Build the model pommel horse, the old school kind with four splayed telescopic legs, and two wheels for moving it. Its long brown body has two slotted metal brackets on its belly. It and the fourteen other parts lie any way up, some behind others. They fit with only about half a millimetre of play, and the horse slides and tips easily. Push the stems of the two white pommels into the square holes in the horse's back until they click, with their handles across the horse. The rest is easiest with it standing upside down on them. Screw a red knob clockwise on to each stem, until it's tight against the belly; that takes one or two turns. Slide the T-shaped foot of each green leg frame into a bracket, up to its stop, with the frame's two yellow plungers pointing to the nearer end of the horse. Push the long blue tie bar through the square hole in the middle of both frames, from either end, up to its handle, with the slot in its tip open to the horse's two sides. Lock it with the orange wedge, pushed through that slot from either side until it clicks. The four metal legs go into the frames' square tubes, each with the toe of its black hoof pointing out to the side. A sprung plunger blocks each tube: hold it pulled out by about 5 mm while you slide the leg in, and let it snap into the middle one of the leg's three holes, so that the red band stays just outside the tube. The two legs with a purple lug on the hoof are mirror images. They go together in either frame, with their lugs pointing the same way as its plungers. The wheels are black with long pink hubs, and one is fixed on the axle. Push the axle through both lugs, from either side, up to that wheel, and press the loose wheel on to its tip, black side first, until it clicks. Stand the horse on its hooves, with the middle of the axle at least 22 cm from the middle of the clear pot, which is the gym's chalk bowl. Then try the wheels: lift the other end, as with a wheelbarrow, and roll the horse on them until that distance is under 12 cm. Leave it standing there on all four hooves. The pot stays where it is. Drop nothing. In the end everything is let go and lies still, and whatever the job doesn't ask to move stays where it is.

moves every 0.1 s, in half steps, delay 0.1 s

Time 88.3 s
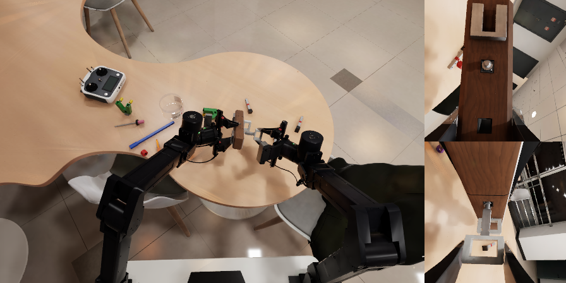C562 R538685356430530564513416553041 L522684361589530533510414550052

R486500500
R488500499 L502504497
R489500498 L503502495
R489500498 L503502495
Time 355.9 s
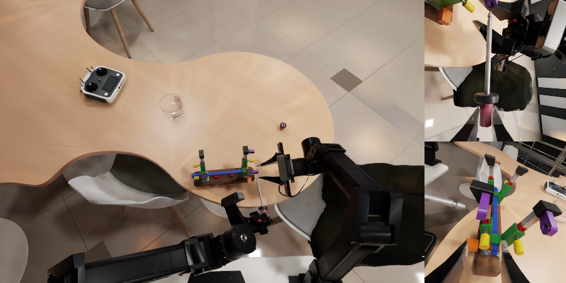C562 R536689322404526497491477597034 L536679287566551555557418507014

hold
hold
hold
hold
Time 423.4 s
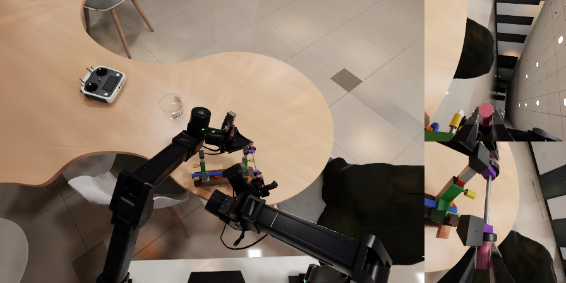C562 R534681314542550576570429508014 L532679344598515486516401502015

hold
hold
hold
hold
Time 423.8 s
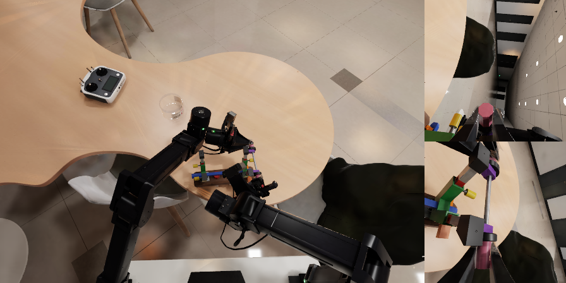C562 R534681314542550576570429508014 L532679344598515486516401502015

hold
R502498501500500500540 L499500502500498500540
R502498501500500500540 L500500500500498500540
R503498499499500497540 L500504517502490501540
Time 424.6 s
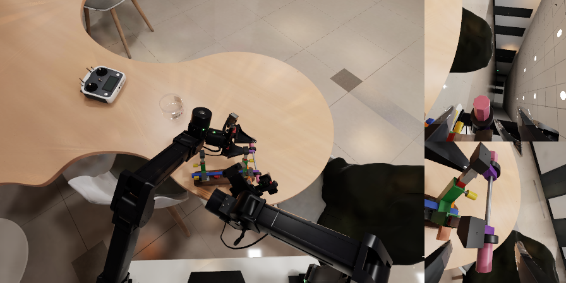C562 R534681314542551575570429508069 L532679343598514483514401503069

L500504510502494501500
L501498506
R496484478495502497500
R493470457489502495500
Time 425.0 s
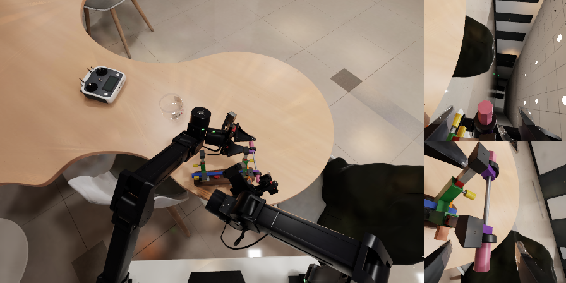C562 R534680313543550575570429508069 L532679344598514485515401503069

R526484469475504490500
R561506493463508487500
R570516504460506487500
R559514502463500490500
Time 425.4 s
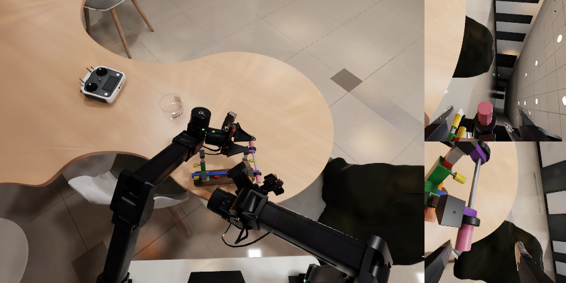C562 R541678311550558565565426517069 L532679344598514485515401503069

R560516497460498492500
R567516497457498492500
R563516492457494495500
R556516489461492497500
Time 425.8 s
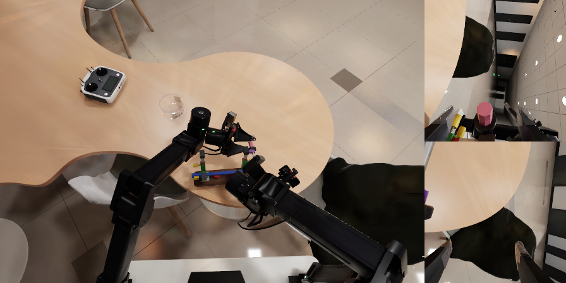C562 R554679312553568550561428533069 L532679344598514485515401503069

R549516488460490502500 L462494506504500501500
R549516488459488503500 L424486511509498501500
R547520484454484507500 L398468508530498501500
R544524482448480508500 L395456501551498503500
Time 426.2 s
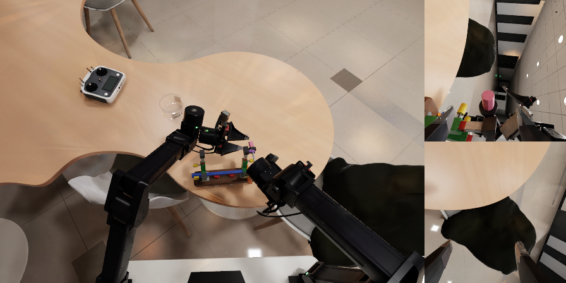C562 R565681310551578535560438551069 L521677346598517489517401497069

R531530480445476513500 L403456482562502506500
R520532482445472521500 L407462473563504507500
R506536485444470525500 L407468466562504508500
R497536486446470529500 L408470461563504511500
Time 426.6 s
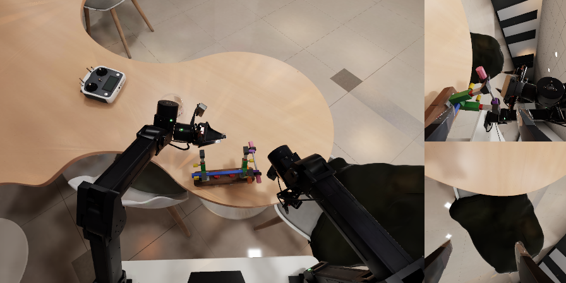C562 R571685308540590514556464575069 L503668343597523497520410461069

R489536488448470534500 L410472451563508511500
R486534488450470538500 L412474445561510513500
R482534490452468549500 L416478435561512513500
R478532493452466559500 L419478428560512514500
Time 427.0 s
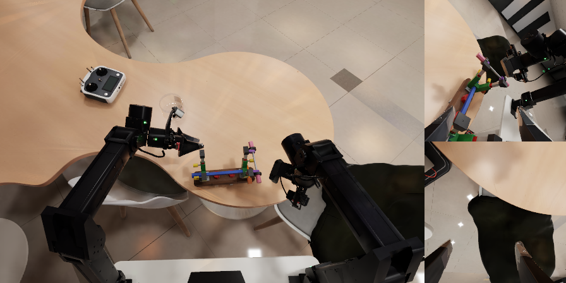C562 R571691308520597490546499589069 L486661333595531504524434429069

R473528501459466571500 L426486423559516513500
R468526507465466583500 L432494422559518513500
R461522522481472591500 L455550452554520513500
R453518533495476596500 L472594484550520512500
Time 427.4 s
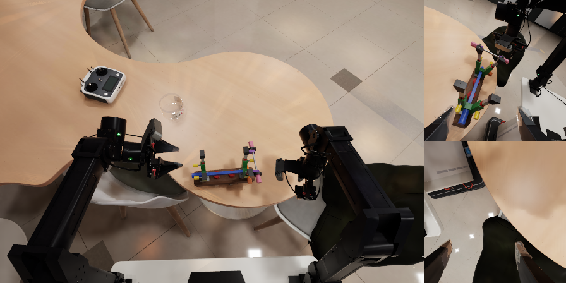C562 R569698311481593469521534591069 L474660320593537508521466408069

R429520551515482595500 L494632513539516510500
R410524562530488595500 L505636528533510508500
R392524569542492591500 L513638523530508506500
R387520570547496590500 L515638513528508505500
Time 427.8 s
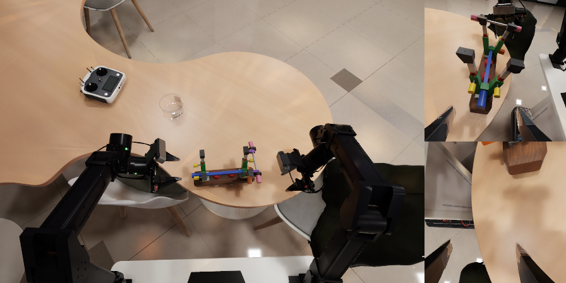C562 R557705321438575476495527596069 L474687322591541509515487402069

R395508559545498579500 L518620502524508504500
R408498546540500569500 L519602496521508502500
R430496525526500544500 L530562499514506500500
R442502511512500525500 L539536503507502500500
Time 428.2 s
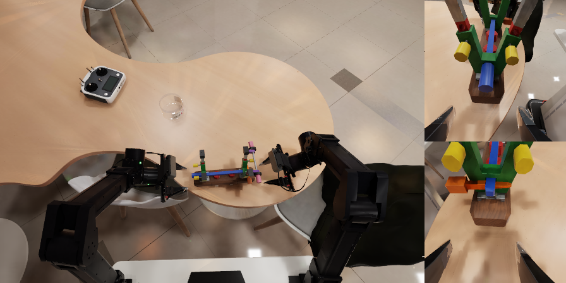C562 R541709329415552489488501599069 L477707322590543509511499401069

R463496504503502514500 L529512503
R482490502499504512500 L510508500
R492486502499504512500 L499508497
R493484500499502512500 L499508494
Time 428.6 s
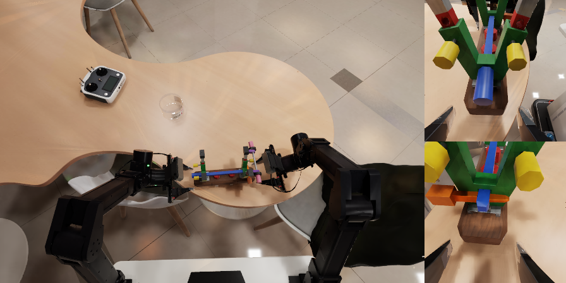C562 R537711329415551490487499599069 L481707323590542510511502401069

R493482500499502512500 L499508494
R493482500499502512500 L499506494
R494486501500502510500 L499504494
R496492499
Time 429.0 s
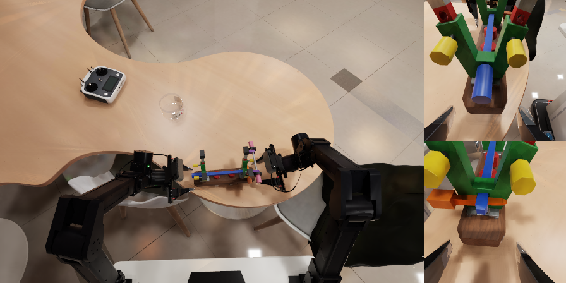C562 R537709329412547490488499599069 L481708322590542510511501401069

R498496499
hold
hold
hold
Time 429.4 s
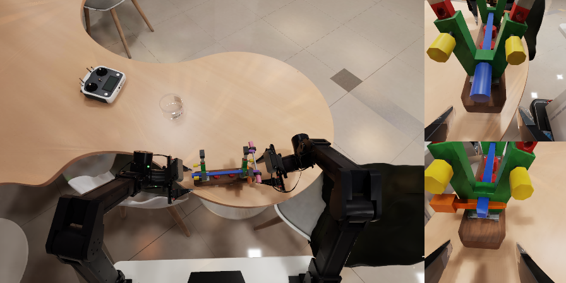C562 R536709329412546491489499599069 L481708322590542510511500401069

hold
R488502497497502508500 L512498503500502486500
R475502490495504518500 L525500510500504476500
R465502491495504525500 L532498510501504470500
R462502496495502528500 L536494508503502471500
R464502500495500528500 L537492506503500471500
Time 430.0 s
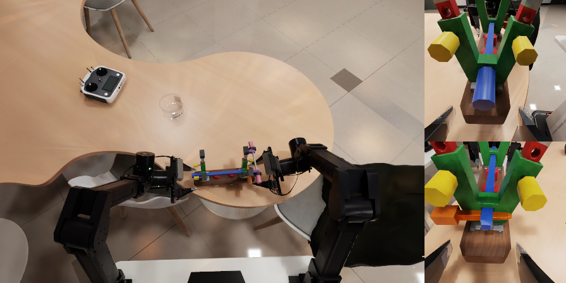C562 R531709327406533491491499600069 L485709323596527508509498400069

R465504498496500527500 L536492508505500472500
R470504499496500524500 L532492507505500475500
R471504500497500522500 L530490506504500476500
R477504499496500519500 L524490507504498481500
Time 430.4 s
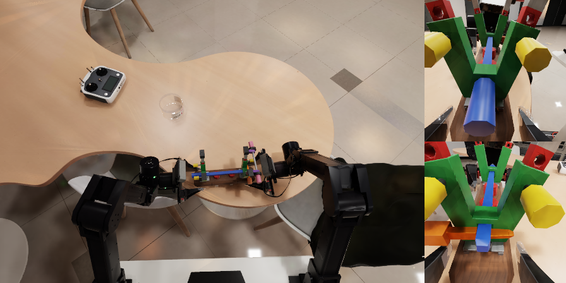C562 R526709327402518491491500600069 L491710324599511508508498400069

R479502498496500517500 L520490506504498483500
R487502501496500509500 L513492506504498491500
R493502503 L504514498495496497500
R500500500500500500500 L500500500500500500500
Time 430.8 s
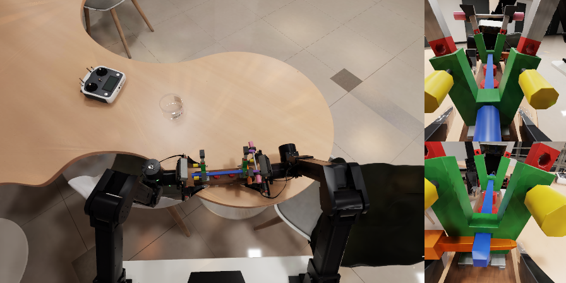C562 R523709327401511491491500600069 L494705325600503506506503400069

R500500500 L500500500500500500500
L489508495
L488504499
L489504502
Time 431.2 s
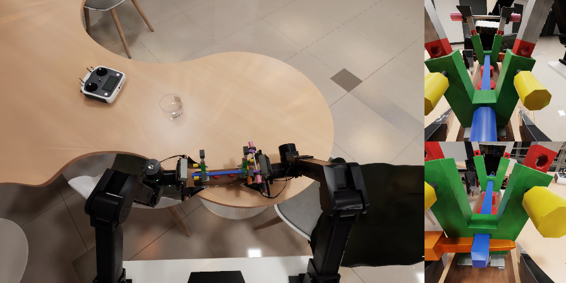C562 R523709326401511491491500600069 L494705324600502504504503400069

L492506504
L493506503
L493506503
R504500501501500503500 L486506503497496505500
R506496502499500504500 L482506502493498510500
R507498500497500508500 L484508499492500512500
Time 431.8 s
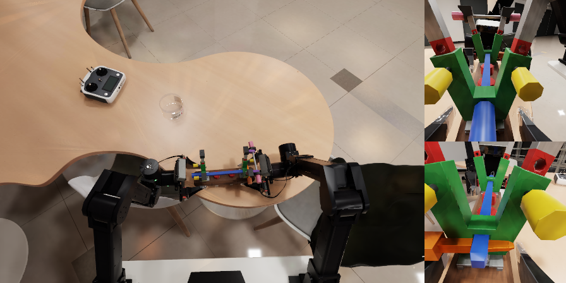C562 R523708327401511491491499600069 L492705324600504505505500400069

R508502498497500508500 L492502497496502509500
R506506499 L499506497501502506500
R501506498 L502508501
R501504498 L506506502
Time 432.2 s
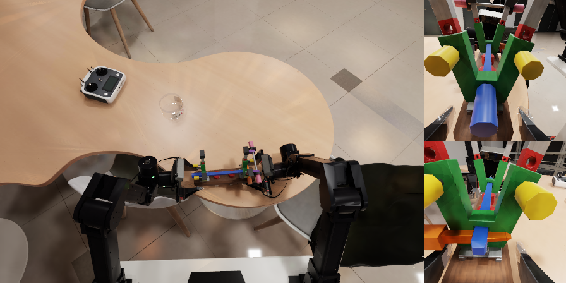C562 R525708327401507491491500600069 L490708323599510505506497400069

R501506498 L505508503
R501504498 L505502503
L505496503
L505494503
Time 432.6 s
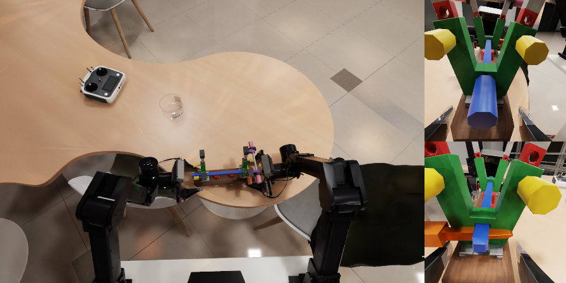C562 R525709327401507491491499600069 L490710323599510505506496400069

L505494503
L505494503
L505494503
L506496502
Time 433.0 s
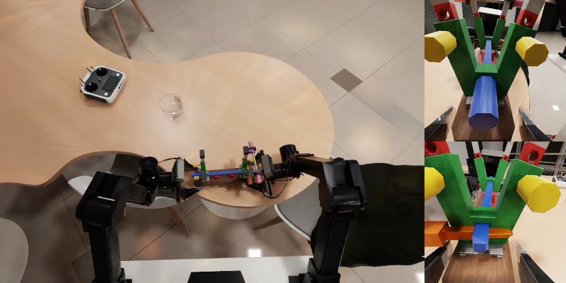C562 R525709327401507491491500600069 L490709324599510505506497400069

L504498501
hold
hold
hold
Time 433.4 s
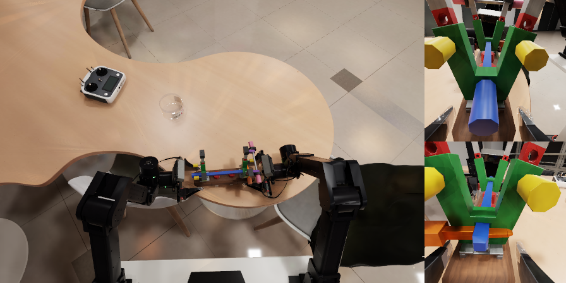C562 R525709327401507491491500600069 L490709324599510505505498400069

L506498502499502502500
L515496503499504502500
L512498501
L506498499
hold
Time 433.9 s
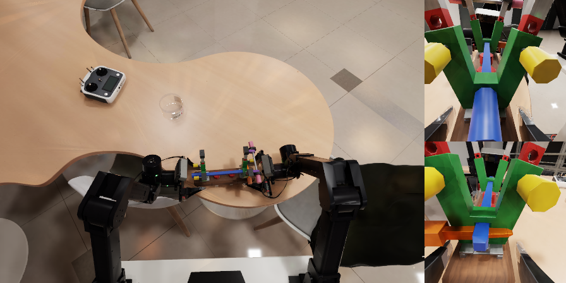C562 R525709327401507491491500600069 L492709324599510503503498400069

hold
R498500499500500500472 L499498502500500500471
R498500499500500500472 L499498502500500500471
R499500502500500500483 L500498500500500500483
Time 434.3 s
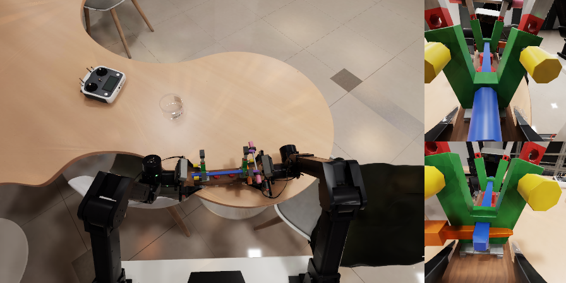C562 R525709327401507491491500600052 L492709324599510503503498400053

R499500502500500500490 L500498500500500500489
R499500502500500500489 L500498500500500500489
R499500502500500500489 L500500500500500500489
hold
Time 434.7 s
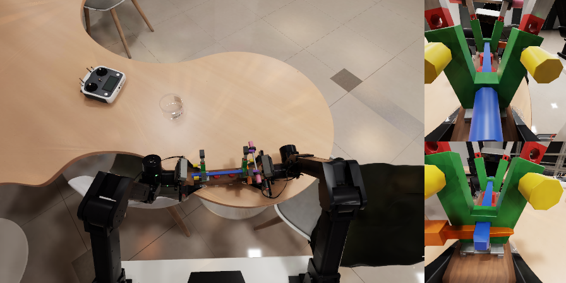C562 R525709327401507491491500600052 L492709324599510503503498400053

hold
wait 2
R497488505 L498488506
R496476509 L496476509
R495470514512500501490 L494470515512500501490
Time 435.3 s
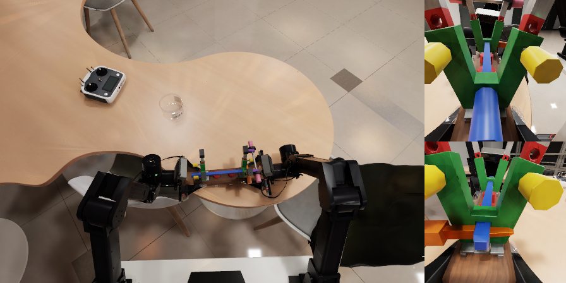C562 R524708327401506491491501600052 L492708324599511503503497400053

R493470517522500503490 L495470518522502500490
R492476519534500504490 L494474520532502503490
R492476519540500505490 L494476520539500503490
R491476520547500505490 L494476520547500503490
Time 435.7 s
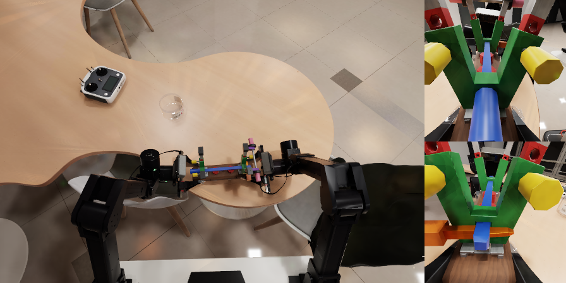C562 R523705330400506492491485599052 L491704328599512505503513401053

R491474523553500504490 L491474523551500503490
R490470525557500505490 L492472526558502503490
R489470527562500506490 L491470528561502503490
R489470527564500505490 L491470528564502505490
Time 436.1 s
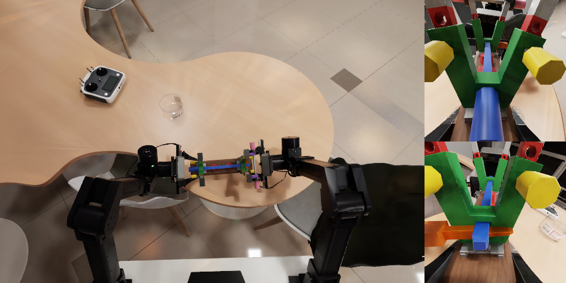C562 R522701335400505494492454589052 L489701332599513509502544410053

R488470528569500506490 L491470528567500505490
R488472528573498506490 L490470529572500505490
R487472530576498506490 L489472531574500505490
R487472530579500508490 L487470533578500507490
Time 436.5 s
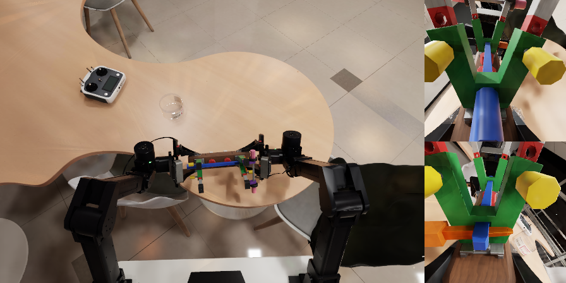C562 R520697340400504496494422562052 L488697337598511514500577436053

R487474530579500508490 L487472533580502506490
R486472531582500507490 L487472533580502506490
R486472531582500507490 L487472533583500506490
R486474531584500509490 L487472533583500506490
